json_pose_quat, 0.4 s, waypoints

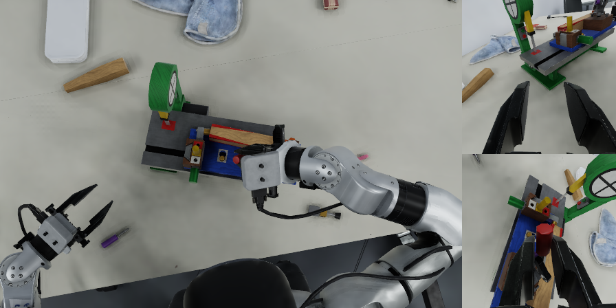R 269 -50 165, 40 69 -61, 89 -12 45, 13. L 264 201 109, 56 -82 -14, -82 -52 -23, 34. Camera 81 8 926, 25 -5 -97, -21 -98 0
{"right": {"position": [0.269, -0.050, 0.165], "rotation": [0.098, -0.612, -0.655, -0.433], "gripper": 0.013}, "left": {"position": [0.264, 0.201, 0.109], "rotation": [0.235, 0.621, -0.427, 0.614], "gripper": 0.034}}

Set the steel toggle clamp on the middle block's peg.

{"right": {"position": [0.268, -0.051, 0.156], "rotation": [0.099, -0.616, -0.654, -0.427], "gripper": 0.000}, "left": {"position": [0.265, 0.201, 0.109], "rotation": [0.236, 0.621, -0.428, 0.613], "gripper": 0.035}}
